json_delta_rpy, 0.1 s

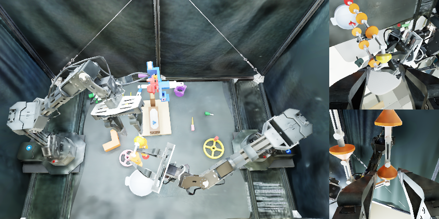R -107 72 391, 35 94 0, -94 35 -2, 31. L -46 76 453, -36 -39 -85, -5 -90 44, 44. Camera -251 -6 1043, 43 -2 -90, -2 -100 2

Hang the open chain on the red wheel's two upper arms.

{"right": {"grip": 0.33}, "left": {"position": {"x": -0.5, "y": -1.3, "z": -2.4}, "rotation": {"roll": 0.1, "pitch": 0.2, "yaw": 0.1}, "grip": 0.74}}
